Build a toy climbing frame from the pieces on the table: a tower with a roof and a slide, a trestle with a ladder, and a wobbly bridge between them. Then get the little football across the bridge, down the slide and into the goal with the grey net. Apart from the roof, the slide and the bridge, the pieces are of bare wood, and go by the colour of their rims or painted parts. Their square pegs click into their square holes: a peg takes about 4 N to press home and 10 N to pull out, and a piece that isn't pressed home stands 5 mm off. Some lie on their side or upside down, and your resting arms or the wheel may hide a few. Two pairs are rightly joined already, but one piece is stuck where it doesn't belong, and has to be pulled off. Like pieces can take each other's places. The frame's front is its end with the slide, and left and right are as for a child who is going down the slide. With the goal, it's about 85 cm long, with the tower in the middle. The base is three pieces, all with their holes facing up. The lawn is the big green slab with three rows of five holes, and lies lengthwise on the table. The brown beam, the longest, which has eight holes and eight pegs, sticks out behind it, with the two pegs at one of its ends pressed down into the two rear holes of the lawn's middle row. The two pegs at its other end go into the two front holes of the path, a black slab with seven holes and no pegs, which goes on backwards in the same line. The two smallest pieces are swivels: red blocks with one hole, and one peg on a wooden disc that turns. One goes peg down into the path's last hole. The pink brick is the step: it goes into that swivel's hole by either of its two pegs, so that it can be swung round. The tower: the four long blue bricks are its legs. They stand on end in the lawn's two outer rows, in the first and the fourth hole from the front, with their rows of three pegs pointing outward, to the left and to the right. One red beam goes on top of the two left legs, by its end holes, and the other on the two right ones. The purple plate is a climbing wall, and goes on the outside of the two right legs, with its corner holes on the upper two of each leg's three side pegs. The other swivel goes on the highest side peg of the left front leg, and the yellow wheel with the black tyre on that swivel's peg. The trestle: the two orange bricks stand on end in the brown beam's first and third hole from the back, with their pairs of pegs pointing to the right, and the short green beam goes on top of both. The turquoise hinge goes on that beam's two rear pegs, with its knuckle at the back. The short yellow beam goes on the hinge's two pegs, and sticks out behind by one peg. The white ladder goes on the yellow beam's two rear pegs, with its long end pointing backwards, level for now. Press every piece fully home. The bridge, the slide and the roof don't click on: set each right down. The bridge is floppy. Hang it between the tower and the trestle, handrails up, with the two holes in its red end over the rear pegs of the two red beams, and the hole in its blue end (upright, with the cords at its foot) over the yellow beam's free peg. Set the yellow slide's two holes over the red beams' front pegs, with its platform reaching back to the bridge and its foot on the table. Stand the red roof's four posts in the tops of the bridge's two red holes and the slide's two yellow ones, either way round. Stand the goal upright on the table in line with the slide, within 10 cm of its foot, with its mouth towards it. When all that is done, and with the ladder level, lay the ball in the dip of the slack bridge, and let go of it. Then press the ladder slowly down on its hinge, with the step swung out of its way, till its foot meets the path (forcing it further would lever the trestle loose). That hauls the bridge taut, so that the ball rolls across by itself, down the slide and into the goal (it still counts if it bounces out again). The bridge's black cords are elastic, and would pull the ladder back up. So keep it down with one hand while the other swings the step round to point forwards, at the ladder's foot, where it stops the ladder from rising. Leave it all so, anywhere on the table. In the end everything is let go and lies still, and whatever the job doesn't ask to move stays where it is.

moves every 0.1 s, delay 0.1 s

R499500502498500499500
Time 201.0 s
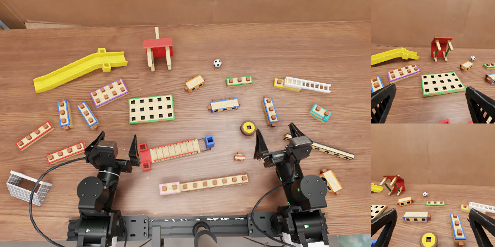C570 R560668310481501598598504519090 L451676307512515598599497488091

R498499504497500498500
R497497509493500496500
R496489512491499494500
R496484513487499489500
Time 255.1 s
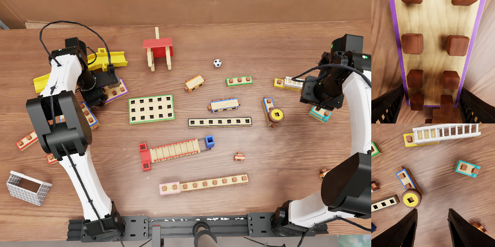C570 R590676333505598517595500469037 L419715354500600499547499412063

L500502499499500500460
L500502499499500500460
L500502499499500500460
hold
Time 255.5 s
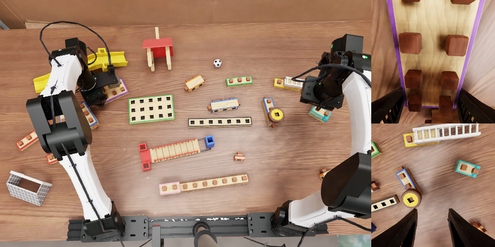C570 R590676333505598517595500469037 L419715354500600499547499412063

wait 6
R492492500504501504505 L500498501
R485485500507502507505 L500495501501500500490
R466469498514506518513 L500487502
R450453496520510527511 L500478502
R436440494524513538516 L506462503504501499490
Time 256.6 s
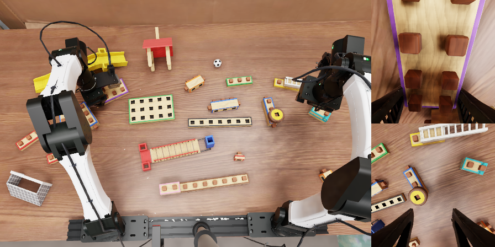C570 R586673332498598521593510465050 L419715353500600498547498412063

R426437492525513546512 L512447508510503498490
R418441486519509553516 L527433511520506495490
R413443479513504557511 L543417514530509491490
R412445473507497559515 L559409512538513487490
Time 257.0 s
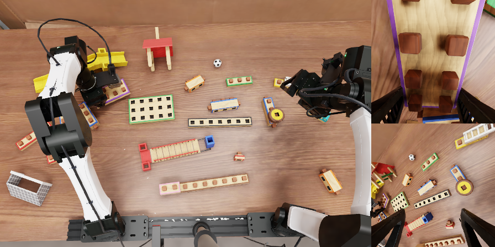C570 R567656330465581548575555462071 L423708352503600501545499411063

R413445465502490560511 L569412507540517483490
R417449457497482556511 L575422497538520480490
R421452450493475553506 L579428491537523479490
R431461450492473543500 L580429485536526479490
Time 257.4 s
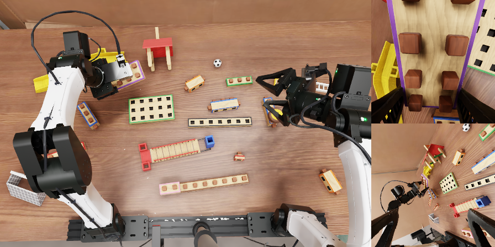C570 R543642323426545550537589473088 L441686356519590539534532411063

R441470450491472535500 L582428480536528479490
R454482461491478523500 L581428473537531479490
R464492471490484514500 L580431466536532479490
R475496482491491508500 L578434458535534480490
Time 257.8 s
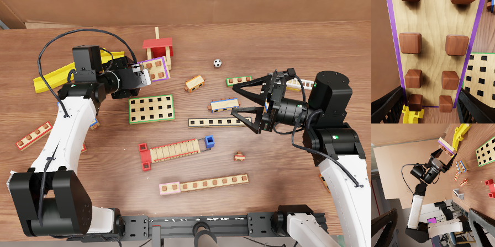C570 R523635313405517527511597479089 L468667353552558563519564426063

R483498489494495504500 L576437452534536481490
R490498493496498502500 L573440446533537483490
R495498495 L569444441532538484490
R497498497 L560452440529535487490
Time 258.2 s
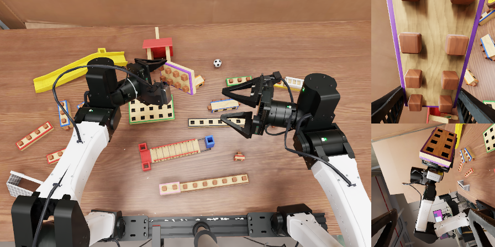C570 R519634311404515522509596473089 L492650342581522555509588452063

R498498497 L550461442525532489490
R497498497 L534471453518524492490
R497498497 L521479464512517495490
R498498497 L510487476506510497490
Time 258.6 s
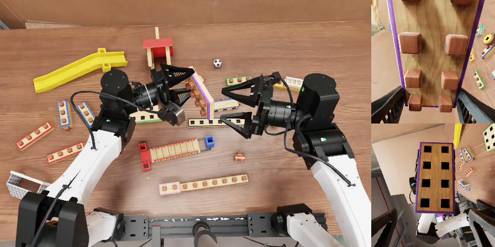C570 R519635311404515522508596473089 L505642330594503534507596472063

R500498497 L505490483503506498490
R500498498 L502491487502504498490
R500498498 L502491489502503499490
L502491490502502499490
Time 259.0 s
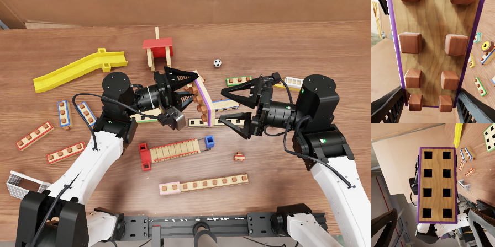C570 R519634310404515522508596474089 L506642329595502530506596473063

L501491491
L500491492
L500491493
L500491495
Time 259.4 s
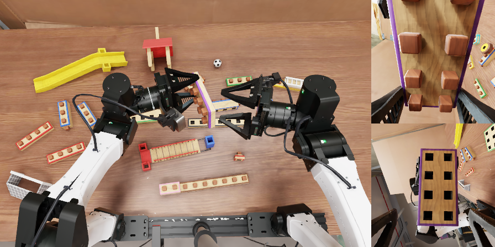C570 R519634310404514522508596474089 L507641327596502529506596474063

L500495497
hold
hold
hold
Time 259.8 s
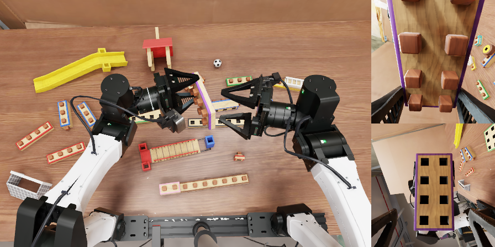C570 R519634310404514522508596474089 L507639326596501529507597475063

hold
R497500500
R495501501
R490502502
R486503504
R483505506
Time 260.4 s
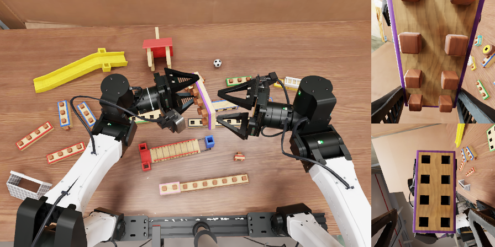C570 R516634310403514521509597477089 L507639326596501529507597475063

R482507509496502501500
R483509511495503500500
R485511512494503500500
R490509511495503499500
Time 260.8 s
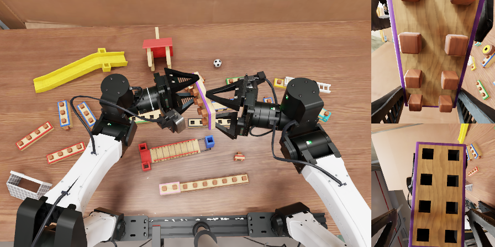C570 R510634310403512520508597479089 L507639326596501529507596475063

R493508510495503499500
R497506508496503499500
R498504507497502500500
R499504506497501500500
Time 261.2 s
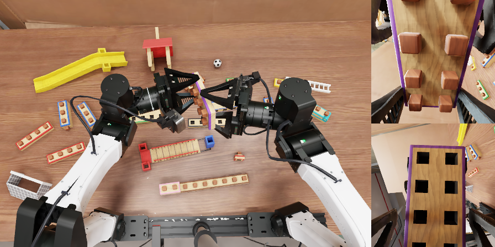C570 R508635311403513521508597477089 L507639326596501529507596474063

R499504505497501500500
R499505505497501500500
R499505505497501500500
R499505504497501499460
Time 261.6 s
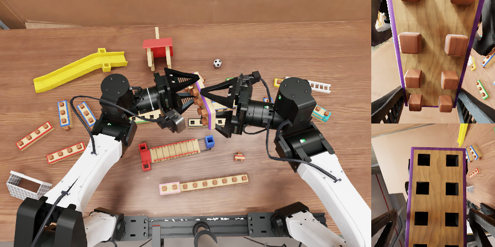C570 R508635311403513522508597476089 L507639326596501529507596474063

R500503502498500499460
R500501501499500500460
R500500501500500500460
R500500501500500500460
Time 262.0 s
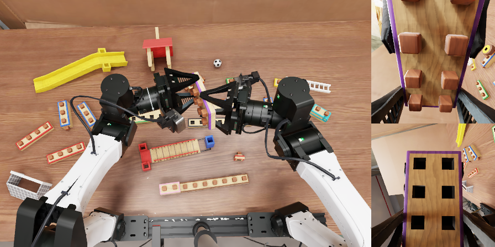C570 R508636312403513522508596475063 L507639326596501529507596474063

R500500501500500500460
hold
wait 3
L500500500500500500524
L500500500500500500524
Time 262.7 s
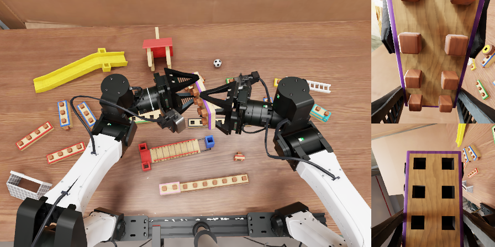C570 R508636312403514522508596474063 L507640326596501529507596474065

L500500500501500500519
R501495498
R501495498
R501495498
R501495498 L497500500
R501495498 L494500501
R501495498 L488500498
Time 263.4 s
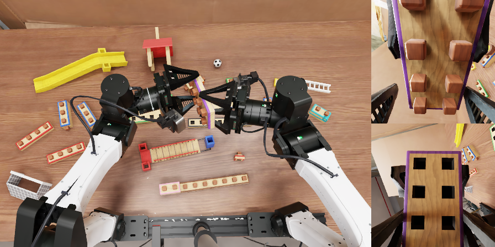C570 R508637313403514522508596473063 L507639326596501529507596474086

R501496499 L483500495
R500498500 L476501494
R500499500 L473502493
R509499503502505497490 L476504493
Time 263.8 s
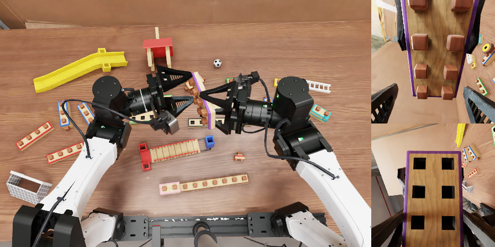C570 R508636312403514522508596474063 L502638325595500530507597476086

R517500505503509495490 L481504493
R536505510509518486490 L489505494
R552510516515526479490 L493505497
R565519519522528469490 L495505499
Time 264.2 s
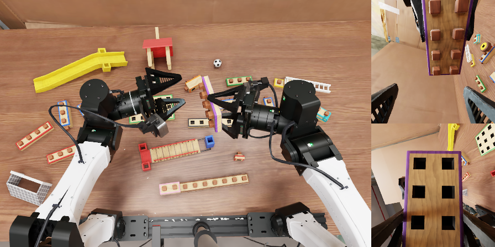C570 R515640312408524532514594469063 L497638323596500529507597477086

R571526520525527462490 L495505500
R574537517521523455490 L496505500
R575545513517519452490 L496505501
R575553508510515450490 L497504501
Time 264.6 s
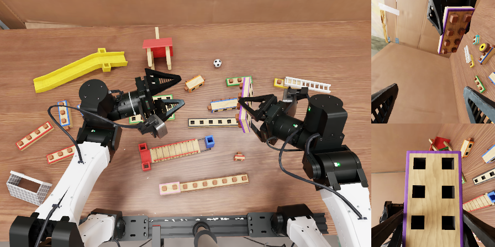C570 R540651315440548564544587476063 L496639323596500528507597476086

R575560503503512449490 L498503500
R574566497496508450490 L499502500
R573568493491506452490
R571570488487504455490
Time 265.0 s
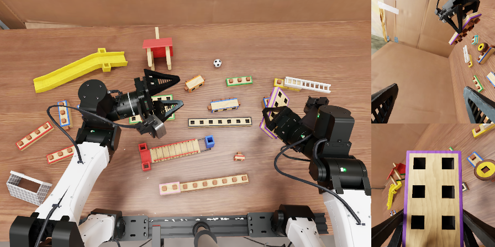C570 R562668315476568569576557469063 L496639323596501528507597475086

R568572484482503457490
R562573482479503463490
R558570481479504468490
R547564482482505476490
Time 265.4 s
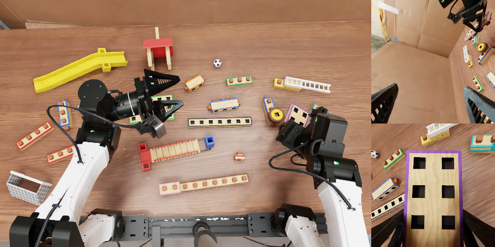C570 R579687312505581558588524459063 L496639323596501528507597475086

R537558483484505483490
R525551487488504489490
R516547490491503493490
R509541491492502497490
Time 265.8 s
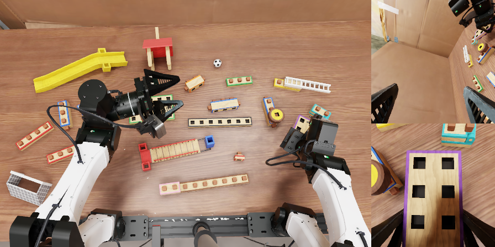C570 R590704310522584549588504453063 L496639323596501528507597475086

R506536490493501498490
R504527491494501499490
R502521490495501499490
R501516490495501500490
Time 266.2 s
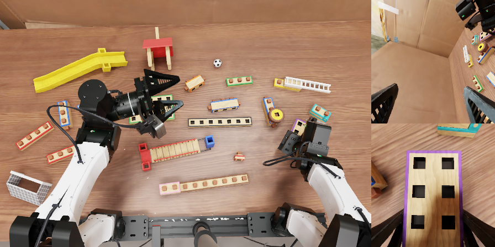C570 R591711310523585547588502453063 L496639323596501528507597475086

R501513490496501500490
R501512490496501500490
R501511491496501500490
R501511491496501500490
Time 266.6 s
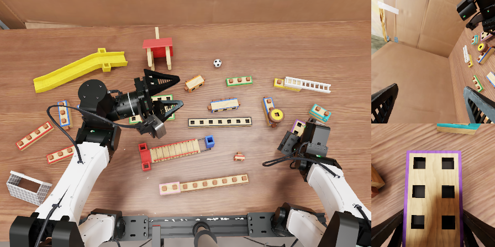C570 R591711310523585546588501453063 L496639323596501528507597475086

R501510492496501500490
R501509493497501500490
R501505496
R501503498
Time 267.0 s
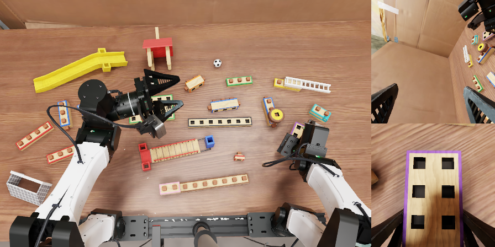C570 R591713308524587544588500452063 L496639323596501528507597475086

R500502498
R500501498
R500501498
R500501498
R500501498
R500501498
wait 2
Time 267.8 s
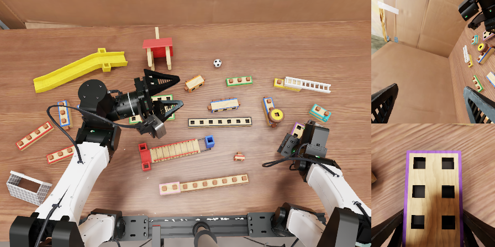C570 R591714308524587544588500452063 L496639323596501528507597475086

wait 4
R499501499499500500523
R499501499499500500523
R499501500499500500519
R500497504
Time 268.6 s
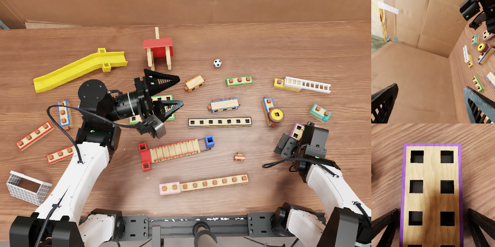C570 R591715307524587542588499452085 L496639323596501528507597475086

R500497505
R500497505
R501494506503500500500 L505504504494499501500
R502491508504500500500 L509508508488498501500
R500484508505499499500 L517514519478495503490
R498478508506499499500 L525520529470492504490
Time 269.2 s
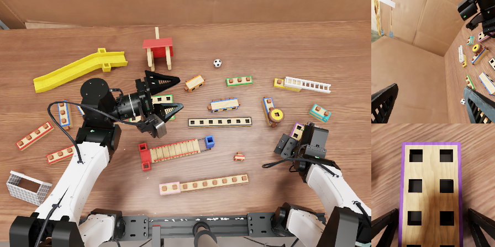C570 R591715306524588542588499452085 L497644324595507529505592460081

R496470505505499499500 L530533536461488507489
R496464503504499500500 L531541538457485509493
R496466505504499500500 L531548537456482513491
R497469507505499500500 L530552536457481517493
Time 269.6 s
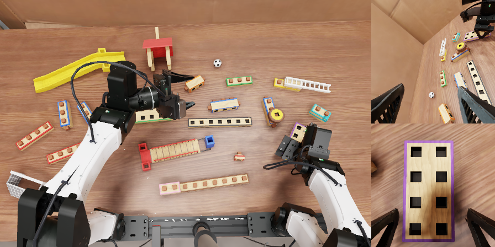C570 R590708303524588540587498452085 L506659334589534530503561421067

R497479508505499500500 L529557532459481521491
R498484509505499499500 L529561530462481524494
R498487510504498500500 L526562525468483526495
R498488509504499499500 L524562521473485526500
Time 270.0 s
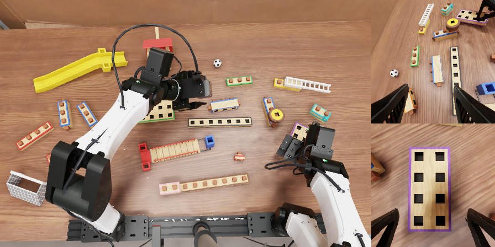C570 R590706303524588540587499451085 L515680340570569517507517402058

R499488510504499499500 L519554517481489523500
R499489509504499499500 L517548514487492519500
R500490507504499500500 L515537510494495512500
R499494504 L515531508498497507500
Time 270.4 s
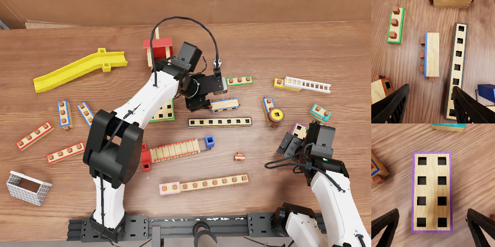C570 R590704304524587542588499452085 L518696343552585507513500401057

R499497503 L513522504500499503500
R499499501 L513516504
L512509503
L511507500
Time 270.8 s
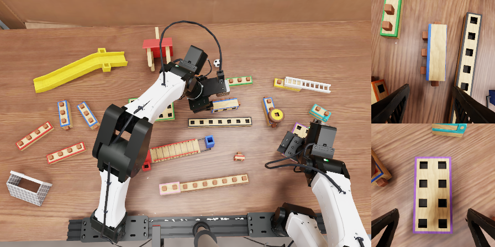C570 R590703305524587544588500452085 L519702345548587508516500401057

L511507499
L511507499
L511507499
L511507499
L509505499
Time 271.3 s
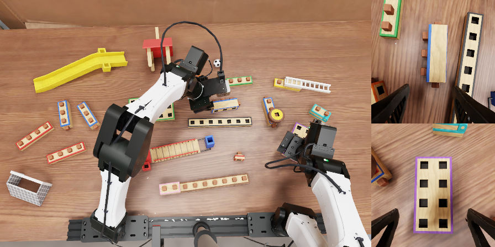C570 R590703305524587544588500452085 L520704345548587507515499401057

L506500501
L503497502
L502497502
hold
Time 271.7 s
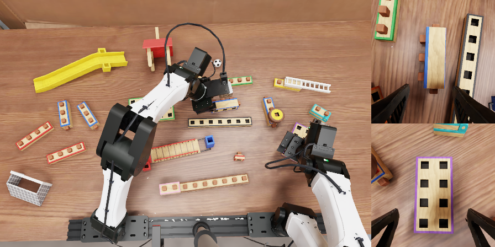C570 R590703305524587544588500452085 L522704345548587507515499401057

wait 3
L501502500
L502504500
L504510501
L505515500
L505520500499499500500
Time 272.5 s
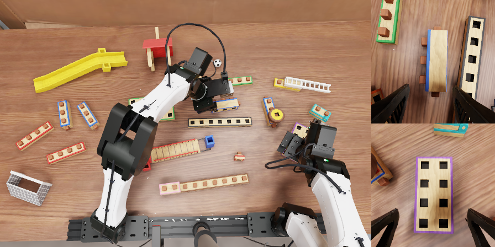C570 R590703305524587544588500452085 L523706346549587508515501401057

L505522499
L503522497
L500524494497500502500
L498521493496500502500
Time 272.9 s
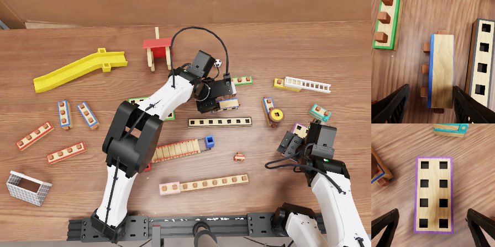C570 R590703305524587544588500452085 L526710348551586510515502401057

L496517493497500502500
L496513493497499502500
L496510493497499502500
L495511492497500502500
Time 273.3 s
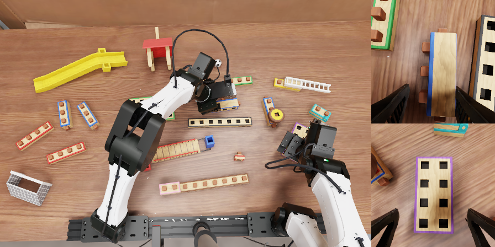C570 R590703305524587544588500452085 L527711348551586509515502401057

L494511493497500502500
L494511493497500502500
L495510493497500502500
L496507495498500501460
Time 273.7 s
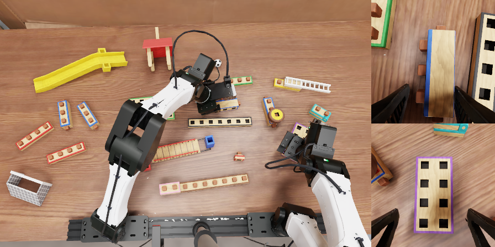C570 R590703305524587544588500452085 L526713346550586508515500401057

L497504498499500501460
L498502499500500501460
L498502499500500500460
L498502499500500501460
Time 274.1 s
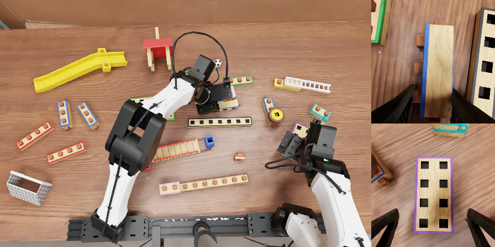C570 R590703305524587544588500452085 L526713346550586508515500401043

L498502499
L498502499
L498502499
L498502499
L498502499
L498502499
L498502499
L498502499
R497491504501499502500 L500498500500500500490
R495482508502499505500 L501494502501500499490
R487460520506496512500 L498485503
R479443531509493518500 L495475504
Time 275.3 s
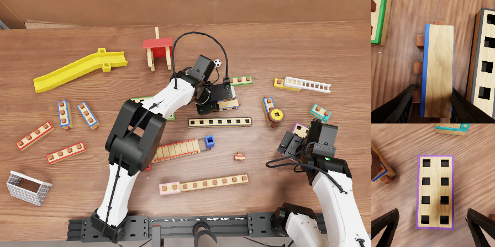C570 R588699306519588543589504454085 L526713346550586508515500401043

R471431540512491524495 L496455504501497496490
R464430543513488528495 L499435505502496493490
R459431543513486532495 L512411511503490483490
R455431542512485535500 L524389518505485474490
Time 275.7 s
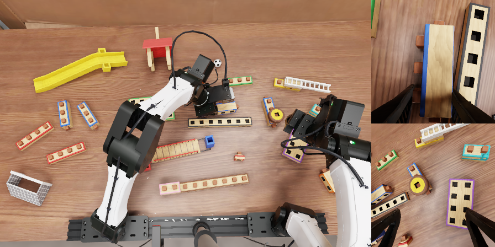C570 R582678317498584554589526463080 L524710342548588503517494402043

R453432541512483537500 L534375518503482465490
R451432540512481539500 L539372514500480459490
R451442535511481537500 L537384507496484458490
R452450531510481535500 L532400497491489460490
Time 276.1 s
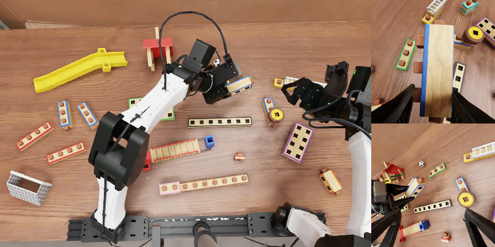C570 R570656331462569561579559482079 L534682349570569519533492406043

R459469525506485527500 L521431490490495470490
R463484520503488520500 L515452487491499478490
R471496513500492513500 L509464488495501486490
R480501509498496508500 L506466489498502490490
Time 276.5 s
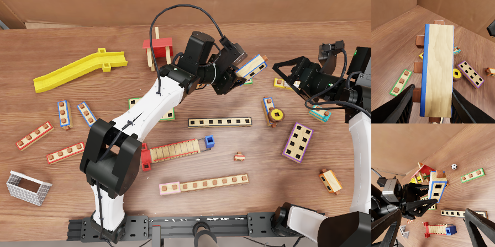C570 R559647340439551560564577500079 L540668350585549522538474411043

R488504505497498505500 L504465491502503492490
R492506504497499504500 L504465492504503493490
R495506503497499503500 L503465493505503494490
R495507502497499503500 L503465494505503494490
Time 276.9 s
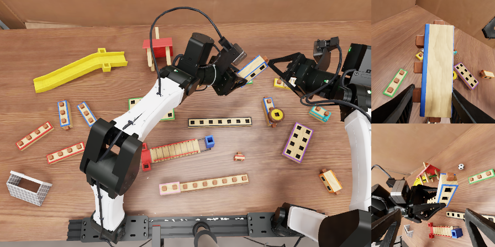C570 R557646341437550560562578500079 L540668349586548520537471412043

R495508502497498503500 L503468495505502495490
R495508501497498503500 L503477497504502496490
R496507501497498502500 L502488500
R497504500 L501495502
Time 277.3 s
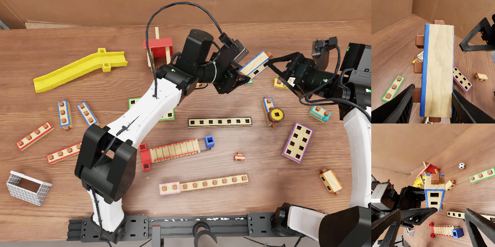C570 R556647342436550559561580499079 L541660347588543520533473410043

R498503500 L501497503
L501497503
L501498503
L500500502
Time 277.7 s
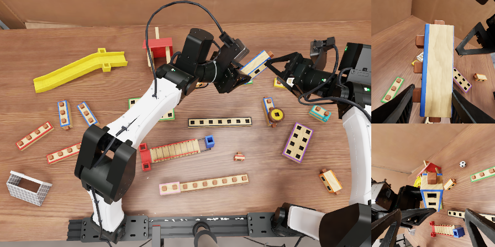C570 R556647342435549558560580499079 L541659347589542520533473409043

L500502502
L500503502
L500503501
L500503501
L500503501
L500503501
L500503501
L500503501
L500503501
L500503501
L500503501
L500503501
L500502501
R498500501 L500502501
R496500503 L500502501
R493502506501501499500 L500502501
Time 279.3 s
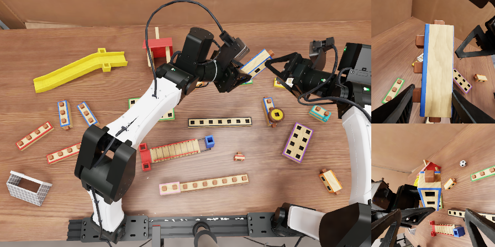C570 R555648342435550557560580499079 L541658347589542520533474409043

R491504510 L500502501
R490509512500503499500 L500502500
R490514512498503499500
R493515511497504499500
